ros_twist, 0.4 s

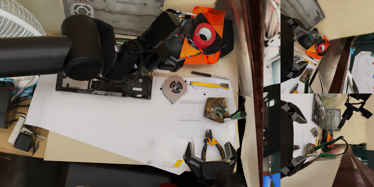R 250 -226 110, 95 15 -27, 16 -99 0, 107. L 477 -75 206, 55 -61 -57, -74 -67 -1, 94. Camera 148 29 849, 27 -5 -96, 14 -99 9

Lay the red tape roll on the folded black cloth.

right_twist: {linear: {x: 0.000, y: 0.000, z: 0.000}, angular: {x: 0.00, y: 0.00, z: 0.00}}
right_gripper: {position: 0.107}
left_twist: {linear: {x: -0.001, y: -0.001, z: -0.001}, angular: {x: 0.00, y: 0.00, z: 0.00}}
left_gripper: {position: 0.095}
